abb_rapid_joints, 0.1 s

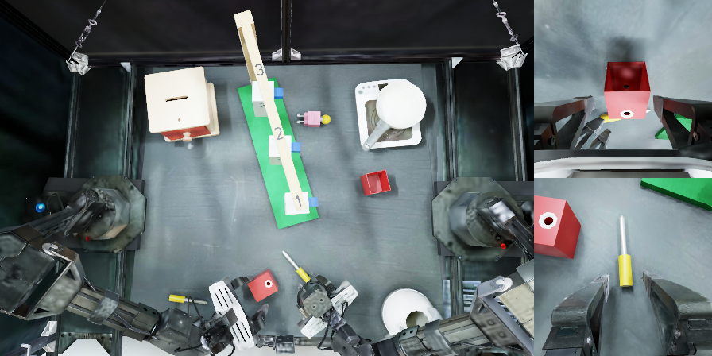R joints 40 26 15 -52 61 121, -161 -58 32, 52 45 -73, 67 -75 1, 35. L joints -37 17 17 31 49 94, -186 67 59, 21 -37 -91, 87 49 0, 65. Camera 3 2 851, 11 5 -99, 1 -100 -5
T_ROB_R: MoveAbsJ [39.9,26.3,14.7,-52.4,60.9,120.8], vmax, fine, tool0;
T_ROB_R: g_MoveTo 34.9;
T_ROB_L: MoveAbsJ [-36.8,16.6,16.7,31.4,49.3,93.6], vmax, fine, tool0;
T_ROB_L: g_MoveTo 64.9;

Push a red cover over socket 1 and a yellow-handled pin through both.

T_ROB_R: MoveAbsJ [38.2,29.2,14.1,-54.1,58.8,121.4], vmax, fine, tool0;
T_ROB_R: g_MoveTo 36.0;
T_ROB_L: MoveAbsJ [-35.3,20.7,17.0,33.3,46.2,90.9], vmax, fine, tool0;
T_ROB_L: g_MoveTo 64.7;
